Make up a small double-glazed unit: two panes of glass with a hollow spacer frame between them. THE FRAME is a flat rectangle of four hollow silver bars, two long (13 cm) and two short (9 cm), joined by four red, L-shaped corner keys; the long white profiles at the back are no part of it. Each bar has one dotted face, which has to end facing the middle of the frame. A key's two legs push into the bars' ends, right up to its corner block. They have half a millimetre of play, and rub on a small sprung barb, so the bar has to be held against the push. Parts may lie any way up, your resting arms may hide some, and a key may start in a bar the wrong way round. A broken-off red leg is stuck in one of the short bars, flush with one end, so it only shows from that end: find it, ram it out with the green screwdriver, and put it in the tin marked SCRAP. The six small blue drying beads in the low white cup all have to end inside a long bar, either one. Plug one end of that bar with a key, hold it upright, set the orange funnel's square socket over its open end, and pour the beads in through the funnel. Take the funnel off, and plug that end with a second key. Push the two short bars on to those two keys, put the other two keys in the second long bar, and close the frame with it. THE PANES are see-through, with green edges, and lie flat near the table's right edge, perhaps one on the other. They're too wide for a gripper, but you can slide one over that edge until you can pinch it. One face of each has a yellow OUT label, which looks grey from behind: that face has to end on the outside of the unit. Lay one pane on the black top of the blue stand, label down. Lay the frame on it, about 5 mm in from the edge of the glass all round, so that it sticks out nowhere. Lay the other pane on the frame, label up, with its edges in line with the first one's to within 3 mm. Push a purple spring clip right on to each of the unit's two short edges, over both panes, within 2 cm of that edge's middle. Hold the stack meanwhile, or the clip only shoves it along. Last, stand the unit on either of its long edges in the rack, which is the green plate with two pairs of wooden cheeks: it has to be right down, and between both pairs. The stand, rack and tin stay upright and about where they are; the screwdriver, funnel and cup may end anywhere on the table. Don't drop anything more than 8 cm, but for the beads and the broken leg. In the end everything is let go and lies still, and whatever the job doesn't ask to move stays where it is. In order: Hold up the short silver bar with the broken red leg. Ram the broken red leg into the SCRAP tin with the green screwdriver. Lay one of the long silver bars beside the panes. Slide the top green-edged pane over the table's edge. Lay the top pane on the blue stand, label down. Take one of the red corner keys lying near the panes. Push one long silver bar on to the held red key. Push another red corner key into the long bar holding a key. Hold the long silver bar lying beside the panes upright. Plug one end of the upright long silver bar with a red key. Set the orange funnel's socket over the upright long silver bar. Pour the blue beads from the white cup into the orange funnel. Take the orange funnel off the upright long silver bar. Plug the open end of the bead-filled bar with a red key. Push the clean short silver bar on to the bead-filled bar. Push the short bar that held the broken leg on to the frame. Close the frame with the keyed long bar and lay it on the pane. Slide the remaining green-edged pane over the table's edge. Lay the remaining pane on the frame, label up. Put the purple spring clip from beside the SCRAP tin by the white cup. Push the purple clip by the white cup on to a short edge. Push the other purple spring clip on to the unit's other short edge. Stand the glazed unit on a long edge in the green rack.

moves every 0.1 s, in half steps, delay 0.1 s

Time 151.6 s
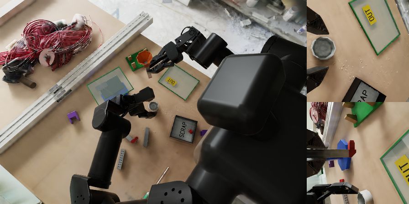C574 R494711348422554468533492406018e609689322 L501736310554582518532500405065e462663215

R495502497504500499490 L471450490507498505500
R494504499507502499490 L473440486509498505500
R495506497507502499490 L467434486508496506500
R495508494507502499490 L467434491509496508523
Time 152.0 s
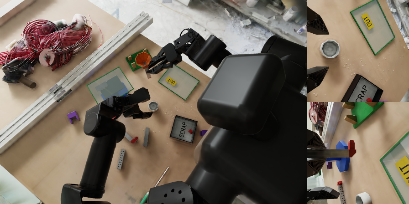C574 R492712348422556471532496405018e609689322 L495724308551583522533505406065e459657208

R493508495509502498490 L469430497510496509523e496478467
R492506494509500498490 L467430498512496511518e497480469
R492508494509500498490 L470432507510496512508
R491508495512502498490 L465436514507496515500
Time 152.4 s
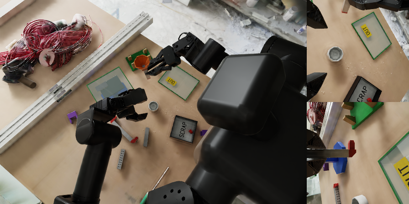C574 R491714347423558475531499405018e609689321 L490712307546584528534513407085e457653203

R491508495512502498490 L463432521507498515500
R492508491509502498490e510494515 L464436532506498516500
R493510495509502498490e511494519 L465440542501498517500
R493508495509500498490 L473442549501500517500
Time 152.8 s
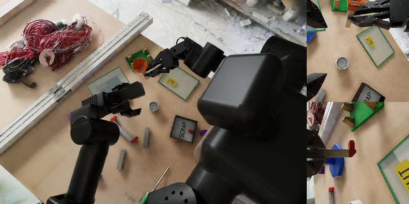C574 R489716346423561481528506404018e610689322 L482700311536588532535519408087e455648205

R493506495509502498490 L482448559497502518500
R495506497509502498490 L491454565493504519500
R493504495507500499490 L499456568494504518500
R496502498e506496516 L504466564494504515500e497480591
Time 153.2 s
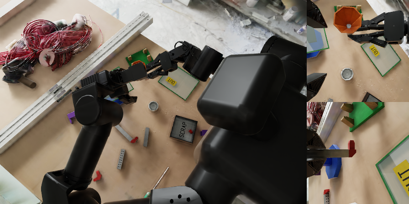C574 R488718346424563485527510404018e610688323 L479692320526592528533519408087e451645218

R497502500504500499490e505494519 L509478555495504509500
R498500501 L514486545495504507500
R497498500506500501490 L508490535496502508500
R497498503 L506490529498502507500
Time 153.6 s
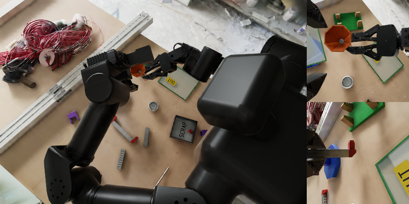C574 R488719345424564487527513405018e611688325 L480688331519595524529518406087e451642234

R499500498 L505492522
L503494519497500503500e498476523
L503496516e497474521
L502494514
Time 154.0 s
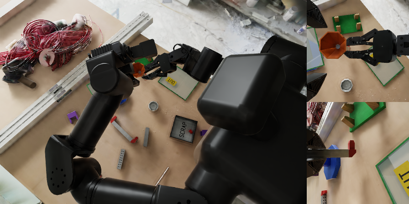C574 R487719345424564488527514405018e611688325 L481687335517596522528517406087e452639240

R498500501e503496513 L503496513500502503500
Re503496513 L505498512
R500500500502502499490 L503498513498500504500
L502498509
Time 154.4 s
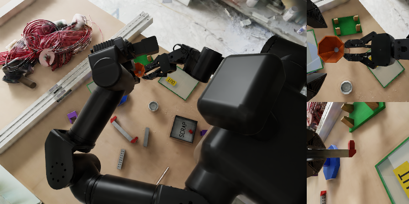C574 R488719345424564488527514405018e611687326 L481687337515597521528517405087e452637243

R497496500 L502496506
R498496501 L498496501
R498496501
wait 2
L503508503499502498500
L504520505
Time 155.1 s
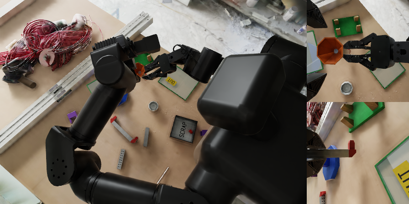C574 R488719345424564489526514405018e611687326 L482687338514597521528516405087e452636244

L508536506
L512548508497502497500
L512542505
L508532504
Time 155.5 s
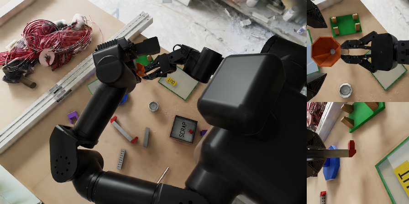C574 R487719345424564489526514405018e611687326 L482692339515597520527516405087e453639245

L505518503
L504512502
L504506502502500499460
L503504500502500499460
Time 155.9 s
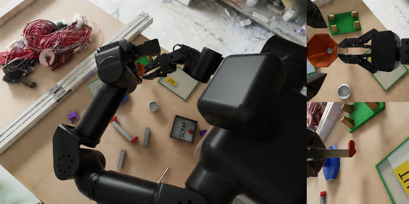C574 R487719345424564489526514405018e611687326 L483697340516597520527515405085e454641246

L502502499500500500460
L500500500500500500460
L500500500500500500460
L500500500500500500460
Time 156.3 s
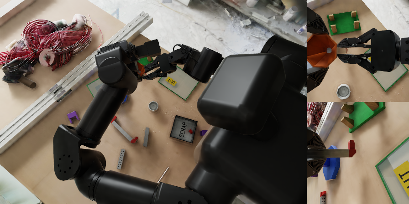C574 R487719345424564489526514405018e611687326 L483697340516597520527515405064e454641245

L501500502500500500460
L500494500
L497486497
L496474495
L493466495
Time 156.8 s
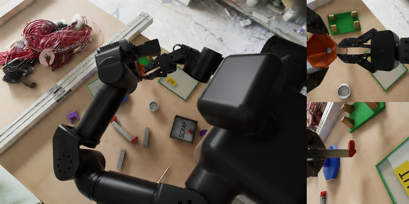C574 R487719345424564489526514405018e611687326 L483696340516597520527515405064e454641245

L493470495
L495476497
L499486498
L500494500
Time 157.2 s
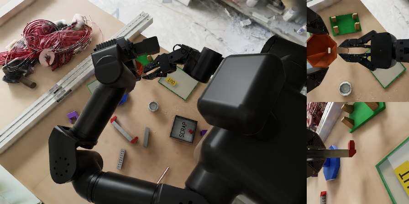C574 R487719345424564489526514405018e611687326 L482691339516597520527515405064e453639245

hold
hold
L491502486499496498490
L483504473499492498490
L470510455497488497490
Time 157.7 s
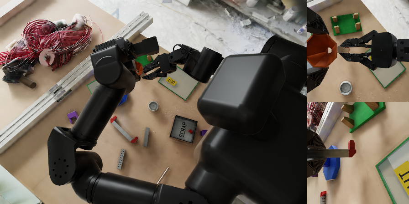C574 R487719345424564489526514405018e611687326 L481691337516597520528515405064e452638243

L464514441499484496490
L463514440497484497490
L464516439496484495490
L462516438496482495490
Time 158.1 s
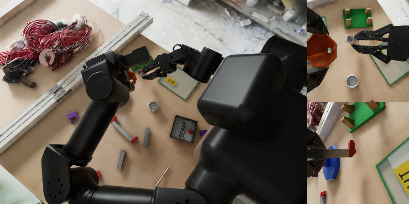C574 R487719345424564489526514405018e611687326 L475693326516597520538513408064e450640232

L459518435496480495490
L475512458497488497490
L474512459497488497490
L468514449497484497490
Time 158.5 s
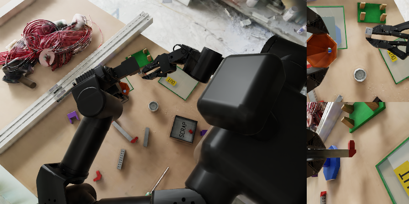C574 R487719345424564489526514405018e611687326 L468696316516597519548510413064e450641221

L457520436495480497490
L473514458496488498490
L472514461496486498490
L467516452497480497490
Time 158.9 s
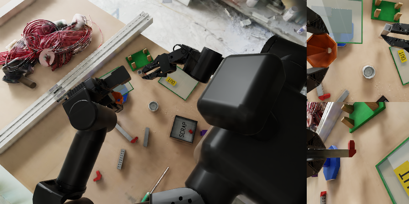C574 R487719345424564489526514405018e611687326 L462698307515597519557507418064e450641212

L457520439495476497490
L473514458495486497490
L472516461496484498490
L466520453496480498490
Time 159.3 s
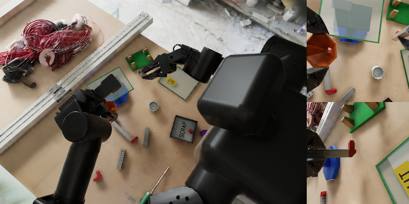C574 R487719345424564489526514405018e611687326 L455701298515597518567504426064e451640204

L459524441493474498490
L456526441490474498490
L454526442492474499490
L455524446493474498490e513508471
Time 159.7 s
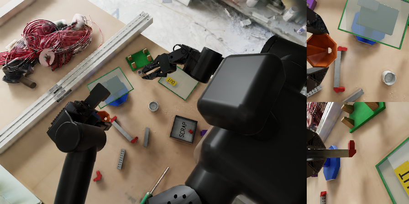C574 R487719345424564489526514405018e611687326 L447706287513598516578500438064e453640197

L458524446492474499490e514508473
L457528445492474499490
L456528448493474501490
L454526448493474501490
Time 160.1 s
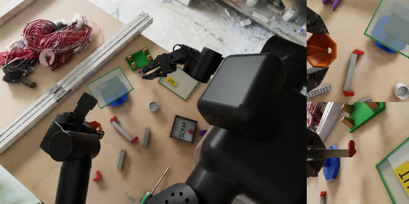C574 R487719345424564489526514405018e611687326 L438710277510599513588497453064e455640193

L455526446493476501490
L451526444493474501490
L471516465496484501490
L472516466496486501490
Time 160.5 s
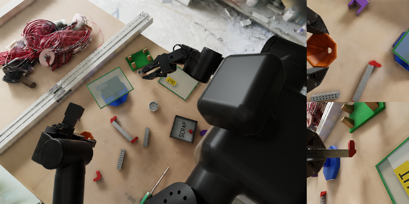C574 R487719345424564489526514405018e611687326 L430715268508599510594496467064e457640189

L463520458493480501490
L451526444491474502490
L469516466496484501490
L471516465497486500490
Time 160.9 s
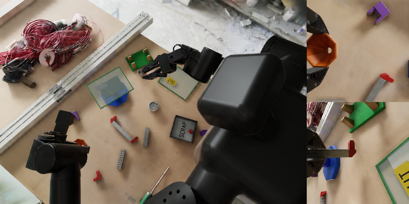C574 R487719345424564489526514405018e611687326 L422719259505600506598496481064e457640188

L460520458496482501490
L450526446494478502490
L471518465496486501490
L472518466496486501490
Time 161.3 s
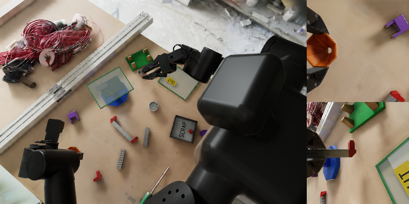C574 R487719345424564489526514405018e611687326 L414722251503600504600497493064e458640187

L468522464496484501490e504516502
L468524464496484501490e505518503
L478522474497488500490
L485522482498492501490
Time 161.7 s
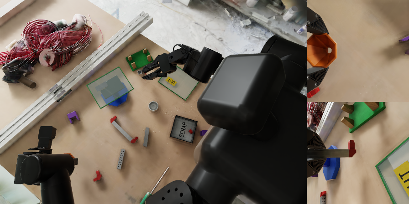C574 R487719345424564489526514405018e611687326 L408726244502600501600498503064e459642187

L488522489
L498522494
L496518495499498498490
L496514495
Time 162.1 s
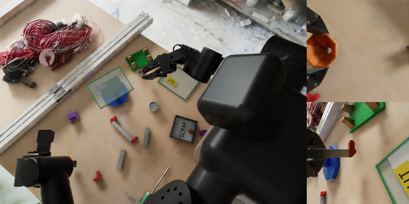C574 R487719345424564489526514405018e611687326 L405730242501600501600499506064e459644188

L497512497
L500512500
L501514502
L503514503
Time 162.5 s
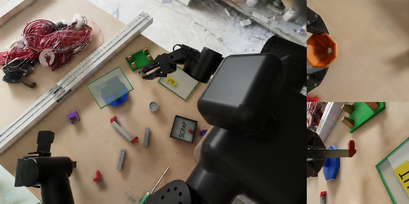C574 R487719345424564489526514405018e611687326 L405732241501600500600499506064e459645188

L501508502
L501504502
hold
hold
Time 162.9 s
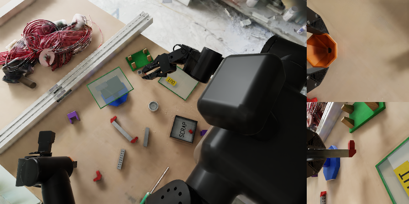C574 R487719345424564489526514405018e611687326 L405733241501600500600499506064e459645189

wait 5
L500500500500498500519
L500500500500498500519
L500500500500498500517
L500500500500500500508
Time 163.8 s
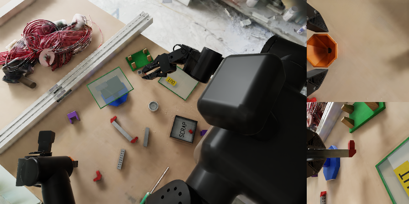C574 R487719345424564489526514405018e611687326 L405733242501600501600499507076e459645189

hold
hold
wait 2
R502498490498496504490 L500488497
R503496482497494505490 L502474499
